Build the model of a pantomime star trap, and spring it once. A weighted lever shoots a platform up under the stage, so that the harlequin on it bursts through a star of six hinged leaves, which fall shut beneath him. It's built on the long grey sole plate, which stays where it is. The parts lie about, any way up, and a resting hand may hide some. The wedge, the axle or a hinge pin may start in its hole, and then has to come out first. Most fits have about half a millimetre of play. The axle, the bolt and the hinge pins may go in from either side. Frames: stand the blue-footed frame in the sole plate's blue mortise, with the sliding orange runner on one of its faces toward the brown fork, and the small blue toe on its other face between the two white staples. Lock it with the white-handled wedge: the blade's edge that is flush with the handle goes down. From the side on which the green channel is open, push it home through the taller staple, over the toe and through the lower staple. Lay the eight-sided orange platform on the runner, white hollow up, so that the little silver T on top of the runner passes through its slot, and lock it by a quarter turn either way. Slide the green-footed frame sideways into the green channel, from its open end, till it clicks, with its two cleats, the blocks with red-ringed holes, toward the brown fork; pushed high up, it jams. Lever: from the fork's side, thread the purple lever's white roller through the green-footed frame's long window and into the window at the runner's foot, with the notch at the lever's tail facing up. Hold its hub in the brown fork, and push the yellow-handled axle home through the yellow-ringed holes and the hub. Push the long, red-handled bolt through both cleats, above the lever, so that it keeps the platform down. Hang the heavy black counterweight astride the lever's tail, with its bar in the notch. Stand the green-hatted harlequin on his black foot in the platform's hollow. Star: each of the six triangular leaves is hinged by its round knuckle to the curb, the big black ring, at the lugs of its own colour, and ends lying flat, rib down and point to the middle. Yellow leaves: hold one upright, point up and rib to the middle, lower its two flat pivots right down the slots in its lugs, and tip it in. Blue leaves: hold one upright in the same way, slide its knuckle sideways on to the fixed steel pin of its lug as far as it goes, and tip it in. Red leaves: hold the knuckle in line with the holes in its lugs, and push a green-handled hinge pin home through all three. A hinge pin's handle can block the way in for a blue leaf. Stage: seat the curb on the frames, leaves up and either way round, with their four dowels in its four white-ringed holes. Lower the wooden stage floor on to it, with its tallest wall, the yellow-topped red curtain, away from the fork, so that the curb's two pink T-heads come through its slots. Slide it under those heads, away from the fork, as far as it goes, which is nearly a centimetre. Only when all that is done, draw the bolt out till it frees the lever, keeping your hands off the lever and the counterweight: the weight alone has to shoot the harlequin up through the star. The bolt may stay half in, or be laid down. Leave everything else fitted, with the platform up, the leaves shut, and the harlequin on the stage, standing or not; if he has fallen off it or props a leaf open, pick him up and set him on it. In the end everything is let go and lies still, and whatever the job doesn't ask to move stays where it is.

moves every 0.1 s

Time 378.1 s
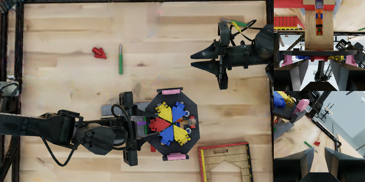C586 R530676282401516494485435575020 L508675238593537507493500600045

hold
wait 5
L494494499
L488488499
L486484506496498503500
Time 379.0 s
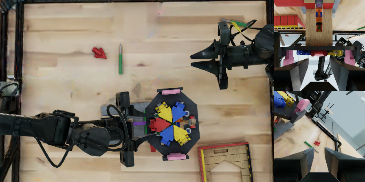C586 R530676282401516494485435575020 L505672238592538507493500600045

L487485514492495507500
L494490521488493510492
L500495524486492510492
L503499525486491510488
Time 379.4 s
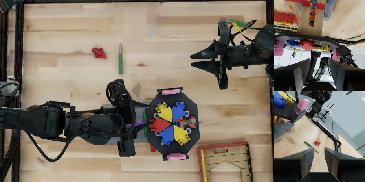C586 R530676282401516494485435575020 L503668246586551509481514597036

L503500525486490510492
L502502524487490510494
L500503523486490510500
L499506523487490510500
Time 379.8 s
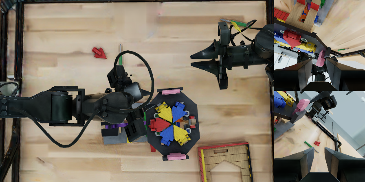C586 R530676282401516494485435575020 L504669255577562510467526591029

L498508522487490511500
L497511520487489511500
L497511520487489511500
L496514519488489511500
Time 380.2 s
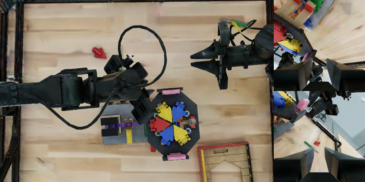C586 R530676282401516494485435575020 L503673263565575509448535578029

L495515518488489511500
L493517518489489511500
L493517516488489512500
L492518516489489512500
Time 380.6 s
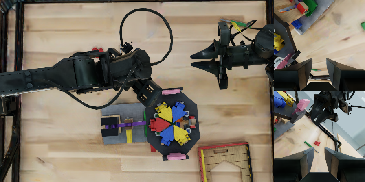C586 R530676282401516494485435575020 L500680271549587505430536561029

L492518515489488512500
L491520514489488512500
L491520514489488512500
L490520513490489512500
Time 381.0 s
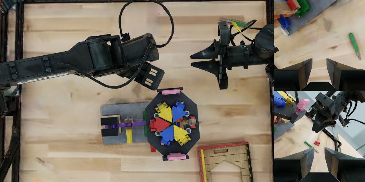C586 R530676282401516494485435575020 L496688277533594498415530543029

L489519512490489512500
L488519511490488512500
L488519510489487512500
L488517510490487512500
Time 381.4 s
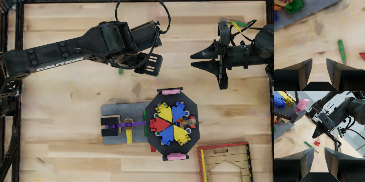C586 R530676282401516494485435575020 L491696281517598489405520524029

L487516510490488512500
L488514509491488511500
L489512507492490509500
L492509505494492507500
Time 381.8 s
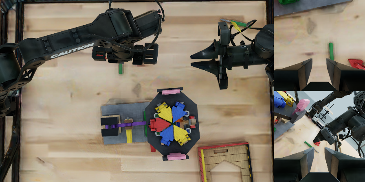C586 R530676282401516494485435575020 L486701284506598480401507507029

L494508502496494505500
L496508501498496504500
L497507501498497503500
L498506500
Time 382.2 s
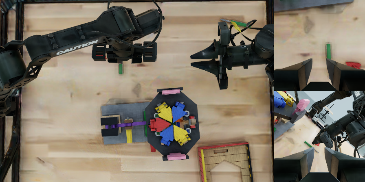C586 R530676282401516494485435575020 L485704285502597477400503503029

L499504501499498501500
L499505500499498501500
L499504500499498502500
L499504500
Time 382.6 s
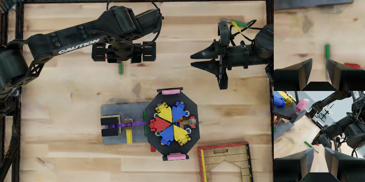C586 R530676282401516494485435575020 L484706285501597475400501500029

L499503500
hold
hold
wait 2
L498500499499499500500
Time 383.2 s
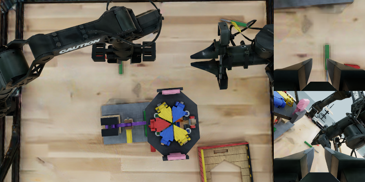C586 R530676282401516494485435575020 L484706285500597475400500500029

L496500498
L495501498
L497501498
L497500498
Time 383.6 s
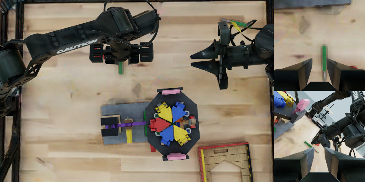C586 R530676282401516494485435575020 L482707284500597474400500499029

L496501498
L496501498
L497501498500499500500
L497501498
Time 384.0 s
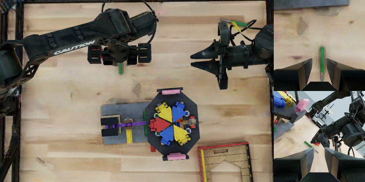C586 R530676282401516494485435575020 L481707283500597474400500499029

L496501498
L496502497
L497502498
L498503499
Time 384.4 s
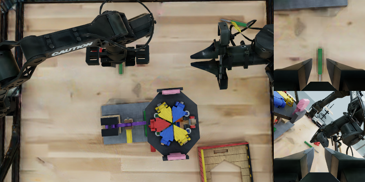C586 R530676282401516494485435575020 L479708282500597474400500498029

L498503498500499500500
L498504498
L499503498
L500503499
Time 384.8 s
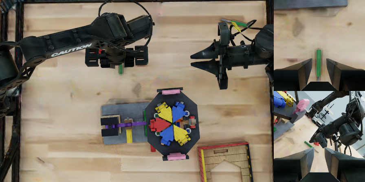C586 R530676282401516494485435575020 L478709282500597474400500498029

L500503499
L500505498
L500504498
L500504499
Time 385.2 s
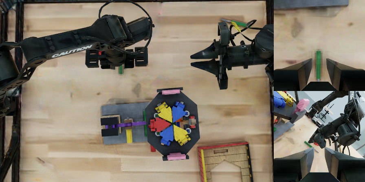C586 R530676282401516494485435575020 L478711281500597474400500498029

L500504500
L501505499
L500506498
L500505499
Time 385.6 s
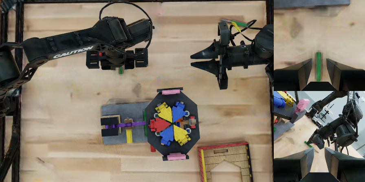C586 R530676282401516494485435575020 L478713281500597474400500498029

L500504499
L500505499
L501504499
L500505499
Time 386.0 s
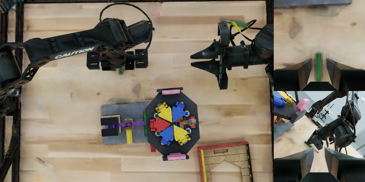C586 R530676282401516494485435575020 L478714280500597474400500498029

L500505499
L500505498
L500504499
L500502499
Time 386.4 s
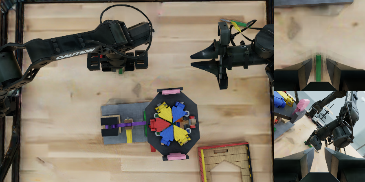C586 R530676282401516494485435575020 L478716280500597474400500498029

hold
L500500500499500500471
L500500500499500500471
L500500500500500500484
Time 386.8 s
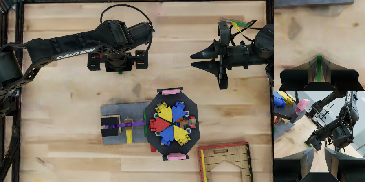C586 R530676282401516494485435575020 L479716280501597474400500497010

L501500501500500500492
L500501500500500500492
L500500500500500500492
hold
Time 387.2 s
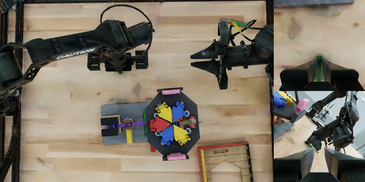C586 R530676282401516494485435575020 L479716280501597474400500497010

hold
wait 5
R501492500
R501484500
R500475499
